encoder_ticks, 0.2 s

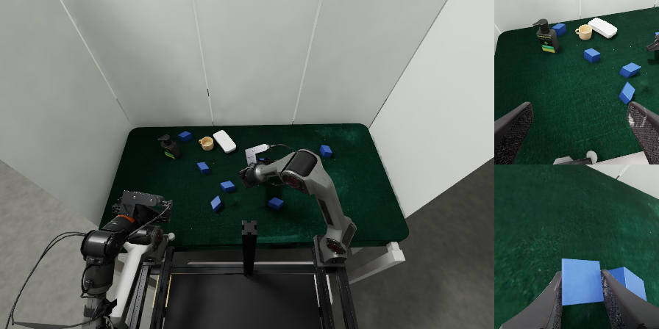R joints 56 125 -63 -73 52 100, 356 -84 58, 70 -30 -65, 2 -90 43, 37. L joints -7 -1 -28 -3 70 5, 86 279 246, 79 -12 -61, -17 -98 -4, 100. Camera -242 -12 941, 56 0 -83, 0 -100 0
2682,3467,1326,1223,2640,3189,37,1969,2042,1730,2016,2846,2104,100

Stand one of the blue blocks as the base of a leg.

2683,3479,1303,1210,2640,3214,26,1969,2042,1730,2016,2846,2104,100
